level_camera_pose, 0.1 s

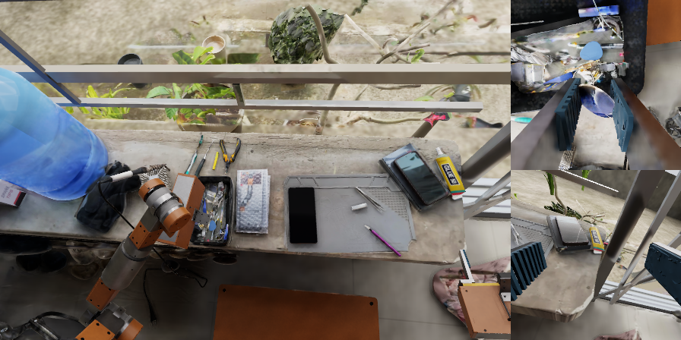R 439 727 54, 8 35 93, 96 -27 2, 88. L -238 784 154, -1 100 0, -22 0 -98, 23. Camera 870, -9 93 35, 100 10 0
R610682263508535593596473502088 L441696288499600500478500402023

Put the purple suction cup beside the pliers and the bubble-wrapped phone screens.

R610682263508535593596472502088 L442696292500600501484501401021
